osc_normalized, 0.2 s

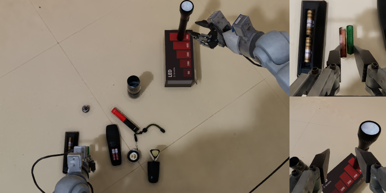R 610 -241 366, 58 55 -61, 69 -73 0, 40. L 295 171 62, 45 -4 -89, -9 -100 0, 20. Camera 97 -21 1460, 27 -3 -96, -12 -99 0

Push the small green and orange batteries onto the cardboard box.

[-0.163, 0.059, -0.032, 0.002, -0.003, 0.170, 0.21, 0.108, -0.108, 0.100, 0.007, 0.000, -0.202, 1.00]
